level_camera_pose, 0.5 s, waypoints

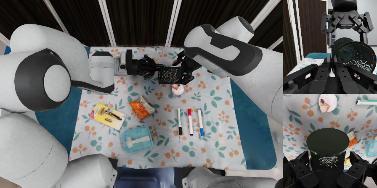R 144 665 347, -47 88 -2, 1 -2 -100, 85. L 77 687 391, 100 4 0, 0 0 -100, 5. Camera 890, -1 94 35, 100 2 0
R536666337453588498501498400085 L519672348600504500500500400005

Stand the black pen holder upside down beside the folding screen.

R535667337454589500500500400085 L519672348600504500500500400000
